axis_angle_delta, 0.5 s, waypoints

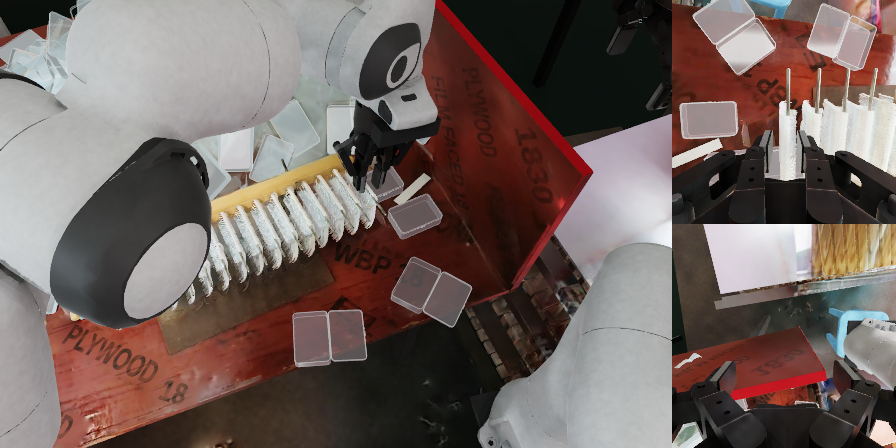R 286 -415 430, -1 1 -100, -100 -1 1, 85. L 384 -135 177, -20 13 -97, -19 97 17, 23. Camera -111 29 900, 50 -11 -86, -22 -98 0

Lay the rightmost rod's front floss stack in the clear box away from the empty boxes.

right rotation: -0.88 -0.42 0.24 0.1
left position: -0.1 0.2 0.1; rotation: -0.67 -0.70 0.23 0.5; gripper: 2.3
